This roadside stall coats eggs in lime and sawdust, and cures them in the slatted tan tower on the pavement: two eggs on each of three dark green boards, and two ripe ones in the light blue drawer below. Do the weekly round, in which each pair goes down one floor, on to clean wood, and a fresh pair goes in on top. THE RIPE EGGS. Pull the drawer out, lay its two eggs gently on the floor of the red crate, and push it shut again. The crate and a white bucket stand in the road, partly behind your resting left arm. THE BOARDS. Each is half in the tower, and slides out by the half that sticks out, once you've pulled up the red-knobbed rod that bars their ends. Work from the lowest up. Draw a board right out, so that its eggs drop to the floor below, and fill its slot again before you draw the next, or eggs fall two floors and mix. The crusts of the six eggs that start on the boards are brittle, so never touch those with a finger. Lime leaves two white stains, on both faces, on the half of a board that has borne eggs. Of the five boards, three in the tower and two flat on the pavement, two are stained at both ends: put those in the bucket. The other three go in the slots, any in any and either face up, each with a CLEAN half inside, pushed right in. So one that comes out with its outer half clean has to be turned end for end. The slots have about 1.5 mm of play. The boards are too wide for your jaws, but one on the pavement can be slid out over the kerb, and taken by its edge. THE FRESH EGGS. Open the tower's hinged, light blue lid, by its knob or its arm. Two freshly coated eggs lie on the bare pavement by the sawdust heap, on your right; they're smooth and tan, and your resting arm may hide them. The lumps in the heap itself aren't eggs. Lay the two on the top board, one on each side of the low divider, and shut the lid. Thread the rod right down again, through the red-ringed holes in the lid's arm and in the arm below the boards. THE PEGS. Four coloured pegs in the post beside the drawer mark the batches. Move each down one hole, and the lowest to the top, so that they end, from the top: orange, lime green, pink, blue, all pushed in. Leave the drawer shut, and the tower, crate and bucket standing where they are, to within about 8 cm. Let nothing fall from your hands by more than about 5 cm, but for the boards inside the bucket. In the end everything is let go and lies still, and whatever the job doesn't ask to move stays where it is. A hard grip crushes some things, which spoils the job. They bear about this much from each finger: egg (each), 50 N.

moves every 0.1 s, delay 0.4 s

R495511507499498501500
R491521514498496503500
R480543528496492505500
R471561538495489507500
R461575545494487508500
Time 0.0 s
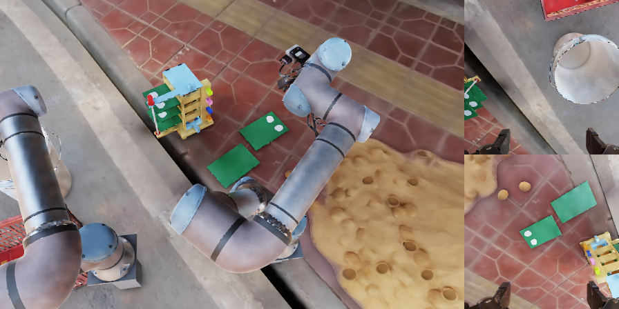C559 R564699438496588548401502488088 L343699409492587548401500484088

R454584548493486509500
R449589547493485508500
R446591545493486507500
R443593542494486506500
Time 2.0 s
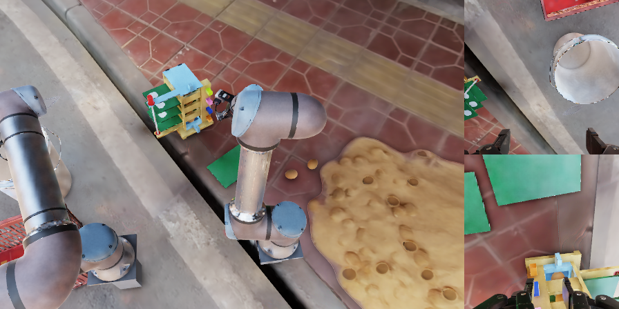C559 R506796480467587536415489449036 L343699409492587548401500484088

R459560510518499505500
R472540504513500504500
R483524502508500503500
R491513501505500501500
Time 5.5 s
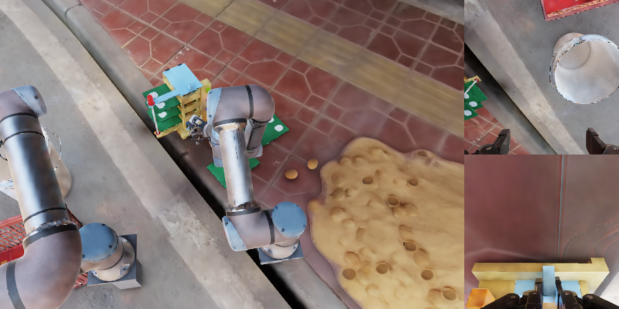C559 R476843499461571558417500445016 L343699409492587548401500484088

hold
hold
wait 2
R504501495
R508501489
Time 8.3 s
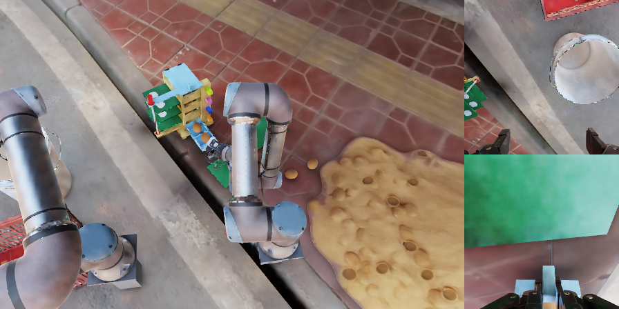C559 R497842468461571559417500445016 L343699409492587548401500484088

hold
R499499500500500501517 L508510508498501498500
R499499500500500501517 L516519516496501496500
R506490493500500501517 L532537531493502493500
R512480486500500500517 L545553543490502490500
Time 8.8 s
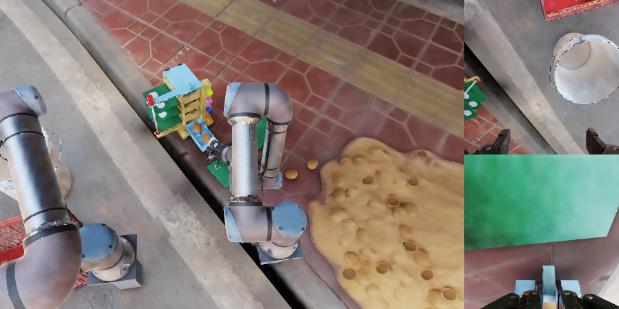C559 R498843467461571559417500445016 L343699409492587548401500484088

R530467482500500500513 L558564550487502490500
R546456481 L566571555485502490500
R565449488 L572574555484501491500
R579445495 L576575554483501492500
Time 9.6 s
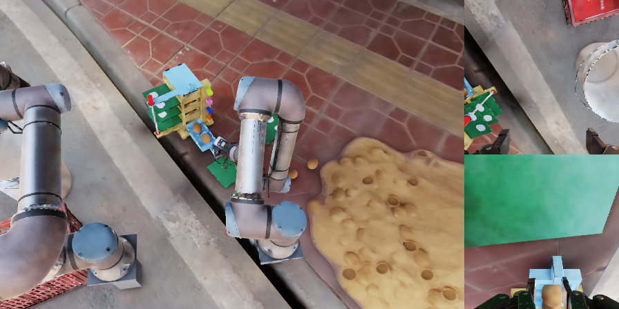C559 R507832463460571559417500444033 L361719425504593535401509486088

R543476502 L587573542486497503468
R526486501 L588573541488496505468
R514493500 L589572539490495506468
R507497500 L589572538491495508490
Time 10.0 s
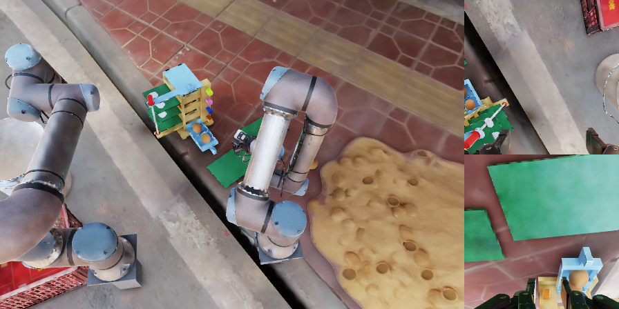C559 R528819464460571559417500444032 L380736437508597523402511484088

R504499499 L590572536494494509483
L591572535496493510500
L592570535499493510500
L592570534501492511500
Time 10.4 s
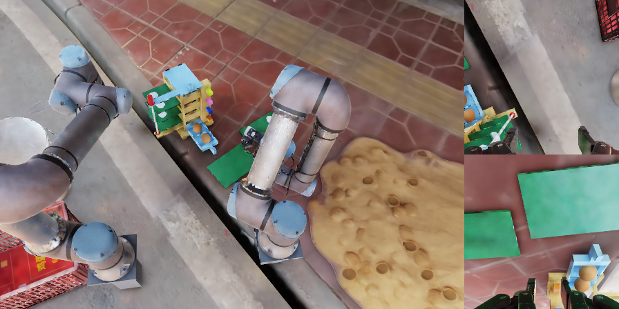C559 R536815465460571559417500445032 L401754448504599512402506480065

L593570532504491511500
L593570531506491511500
L593571530509490510500
L594571529511490509500
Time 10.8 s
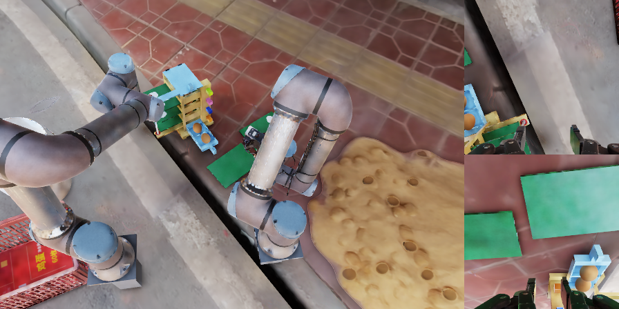C559 R537814464461571559417500445032 L422771456496600508403498475056

L594572527513489508500
L594572526515488507500
L594572524518487505500
L594573522520487504500
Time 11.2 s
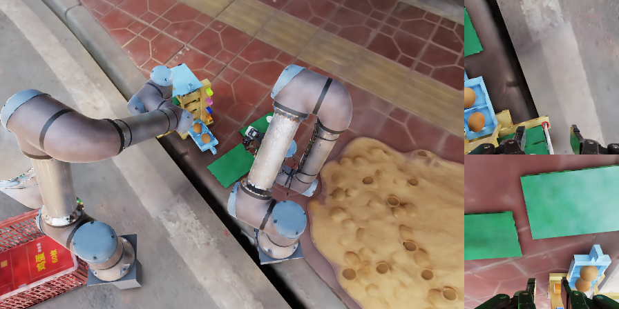C559 R537814464461571559417500445032 L445788464486598511406490467056

L588569519521487502500
L582565517522487500500
L560559516517490500500
L539553516513493499500
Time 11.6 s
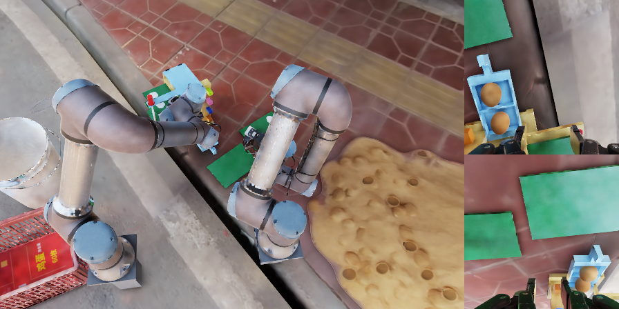C559 R536815464461571559417500445032 L467805470478595521410489457056

L519548516508496499500
L506543516505498499500
L500532512
L498521509
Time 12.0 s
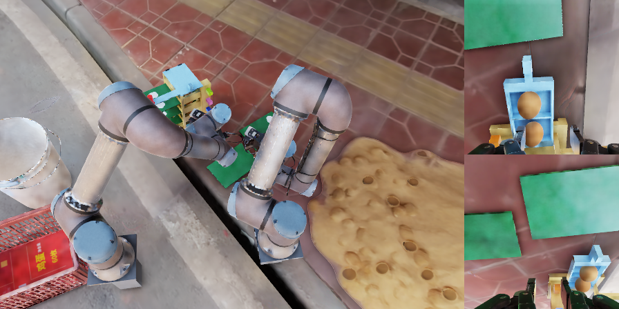C559 R536815464461571559417500445032 L486821474474590534415496447056

L498512505
L499506503
L499503502
hold
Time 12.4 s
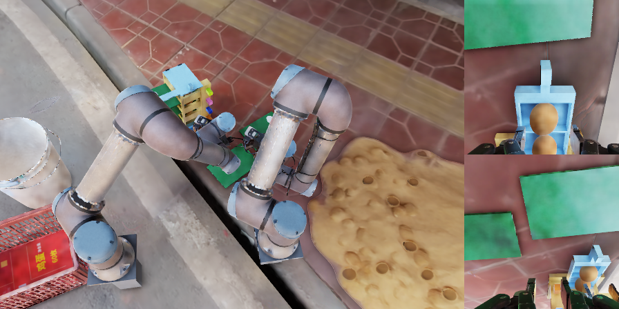C559 R536815464461571559417499445032 L489831478474589538417500445056

hold
hold
hold
hold
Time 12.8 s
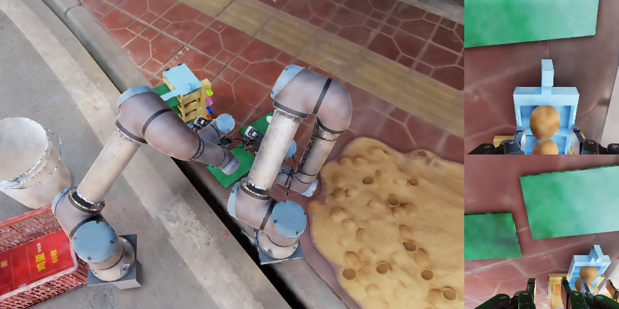C559 R536815464461571559417500445032 L489833479474589539417500444056

hold
L500503501
L500507503
L500507503
L499509504
L499511505
L499509504
L499509504
L498509504
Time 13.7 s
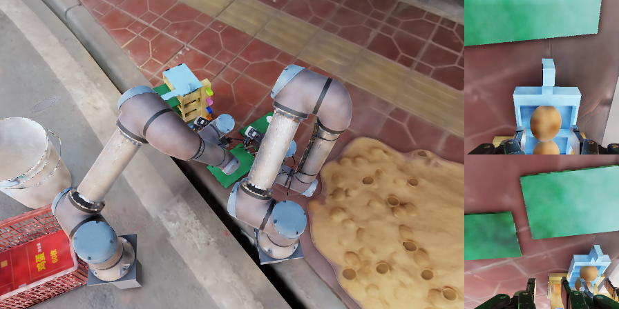C559 R536815464461571559417500445032 L489835479474588539417500444056

L498509504
L497509504
L497509504
L497509503
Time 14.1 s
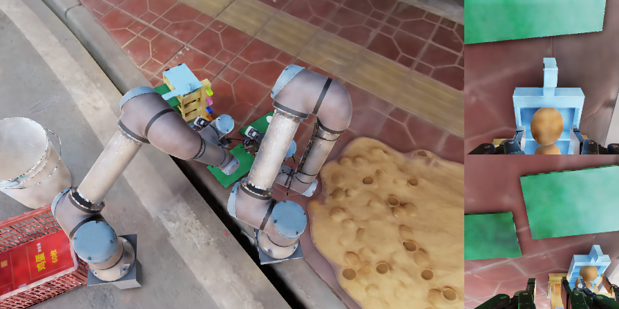C559 R536815464461571559417500445032 L488837481474588539417500444056

L498510503
L498510503
L498510504
L498510504
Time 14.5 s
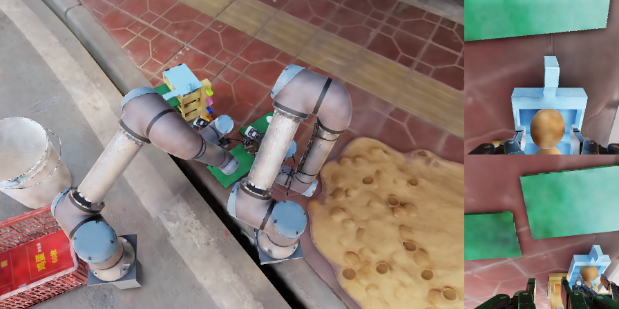C559 R536815464461571559417500445032 L488839482474588539417500444056

L497510504
L497510504
L498507503
L499505502
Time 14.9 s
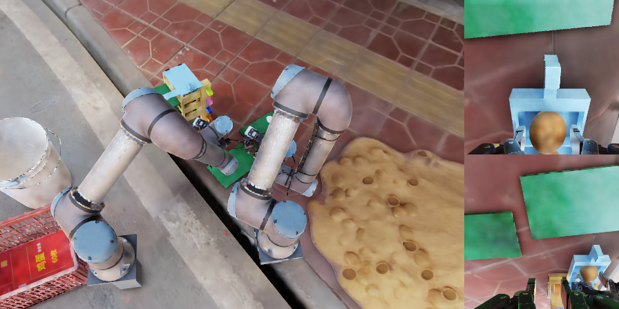C559 R536815464461571559417500445032 L487841482474588539417500444056

L500502500500500500460
L500500499500500500460
L501500499500500500460
hold
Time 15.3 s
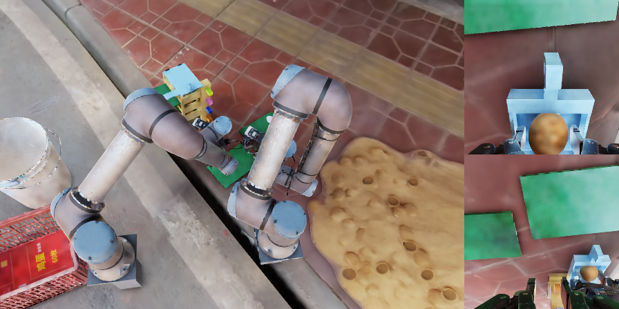C559 R536815464461571559417500445032 L486843483474588539417500444056

L500500499499500500460
L500500499499500500460
L502486496499500500460
L504472494
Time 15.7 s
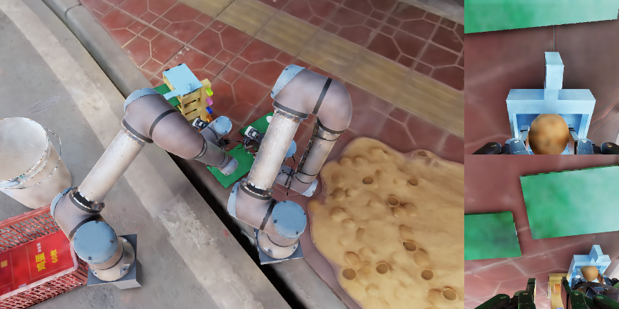C559 R536815464461571559417500445032 L486844484474588539417500444047

L507455491
L509443488
L499451479497495498490
L488463470494491495490
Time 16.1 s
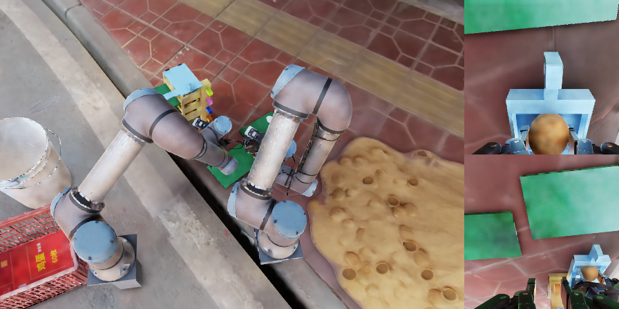C559 R536815464461571559417500445032 L486843483474589538417500444047

L465476453488481490490
L445485439482472486490
L427488432479463485490
L415488428478457484490
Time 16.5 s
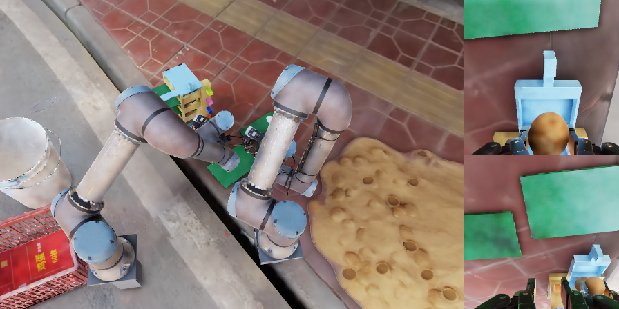C559 R536815464461571559417500445032 L488832481474589537417499444047

L407486430479452486490
L403484432480449487490
L399481436482446489490
L397479439483444491490
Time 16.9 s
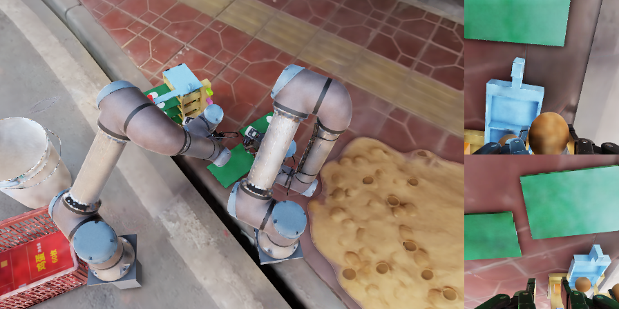C559 R536815464461571559417500445032 L476827468477595520430499428047

L396478443485442493490
L395478445486441495490
L394478447487439496490
L394478448488439498490
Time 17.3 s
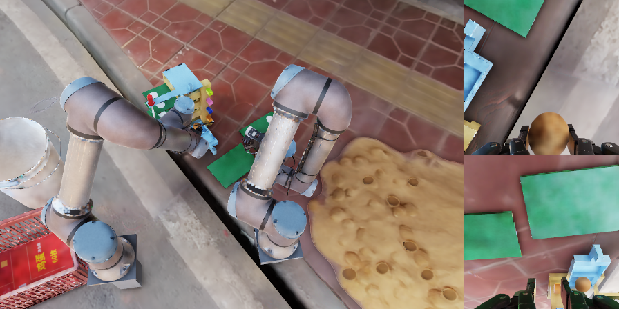C559 R536815464461571559417500445032 L453824452485599495465490407047

L394479448489438499490
L395479448489438500490
L395481447490437501490
L396482445490437502490
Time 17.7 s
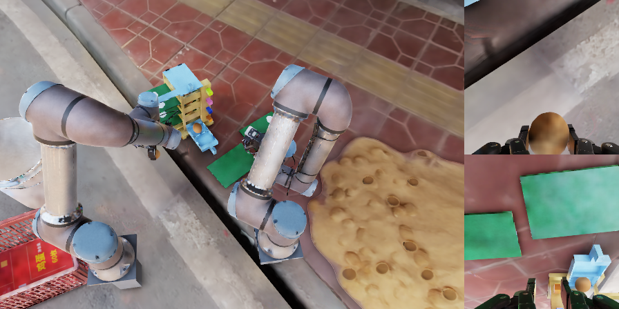C559 R536815464461571559417500445032 L428819439496598479512479403047

L398484442491437503490
L399485440491438504490
L401487436491438505490
L403489433491438506490
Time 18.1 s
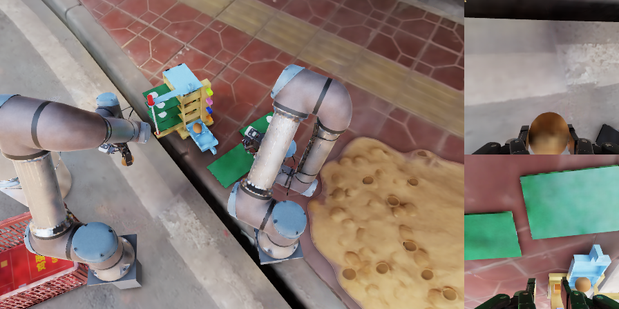C559 R536815464461571559417500445032 L402814428510595471558471424047

L405491428491438506490
L408492424491438507490
L412494419491438507490
L415496415490438507490
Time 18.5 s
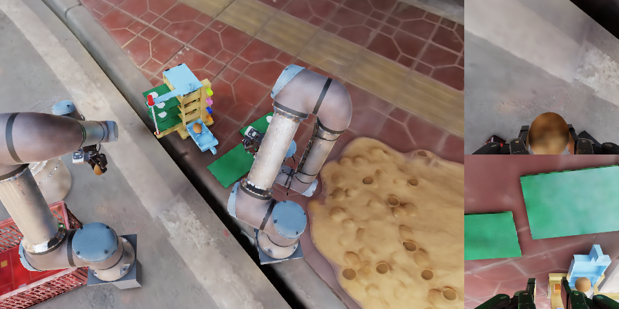C559 R536815464461571559417500445032 L377810414522594472589469465047

L420498410490438508490
L424500406490438508490
L429502402490438509490
L434503399490438509490
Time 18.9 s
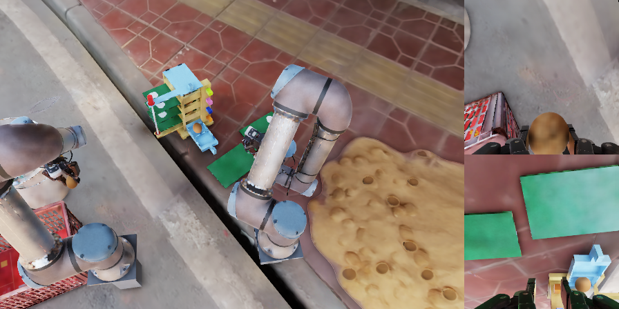C559 R536815464461571559417500445032 L354808397529593479595474516047

L440505395490438509490
L445507392490438509490
L455508399491443509490
L463509406491448508490
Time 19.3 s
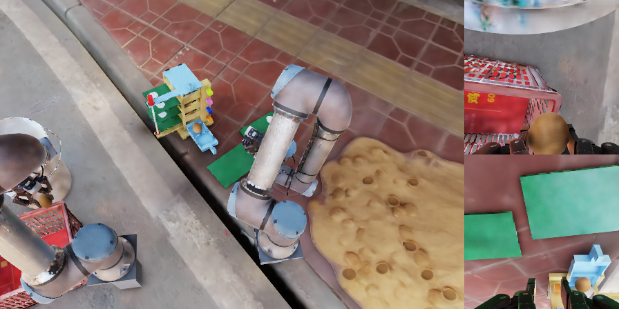C559 R536815464461571559417500445032 L335808375532594487575483564047

L475521429493462506490
L484532450495473504490
L491558469497484503490
L496581483498491502490
